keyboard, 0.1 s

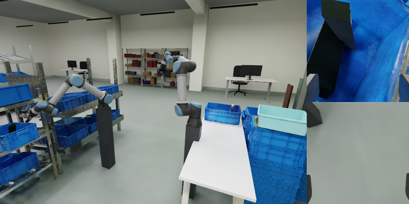R 83 281 2139, -33 93 16, 64 10 76, 85. L -1295 657 1575, -77 61 18, -13 -43 89, 72. Camera 863, 0 29 96, 100 0 0

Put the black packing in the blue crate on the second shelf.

L> x1
